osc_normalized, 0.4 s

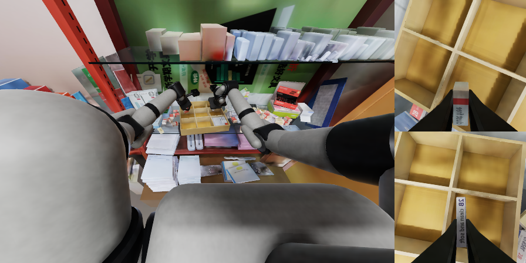R 695 -44 87, 56 19 -81, 30 -96 -2, 10. L 685 125 84, 42 -23 -88, -83 -49 -27, 16. Base. Camera 63 60 512, 69 0 -72, 0 -100 0

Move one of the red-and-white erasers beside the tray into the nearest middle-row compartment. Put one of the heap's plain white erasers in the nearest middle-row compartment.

[-0.001, -0.051, -0.206, -0.010, 0.031, -0.023, 0.93, 0.008, 0.050, -0.146, 0.005, 0.014, 0.011, 0.80, 0.000, 0.000, 0.000]
